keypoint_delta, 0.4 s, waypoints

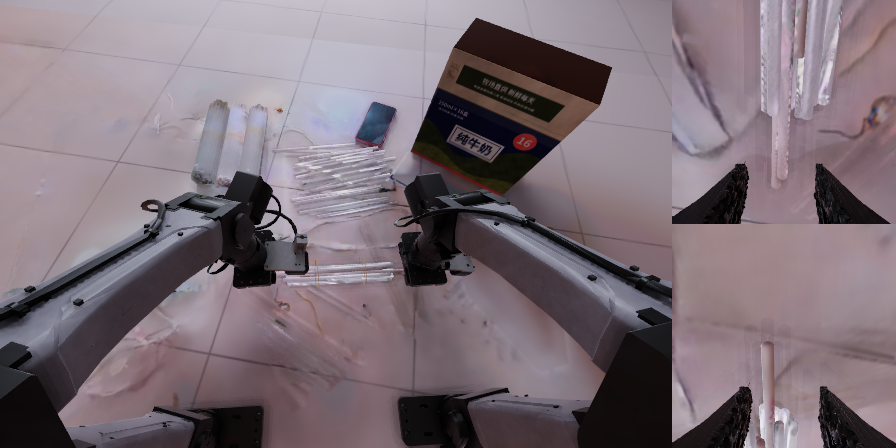R 174 554 148, 0 100 -4, 7 -4 -100, 40. L -126 546 146, 11 99 0, 7 -1 -100, 40. Camera 590, 2 91 42, 100 -3 0

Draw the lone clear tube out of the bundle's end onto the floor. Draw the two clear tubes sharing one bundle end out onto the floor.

R499516507501499493499502518 L501523502498501512501500487
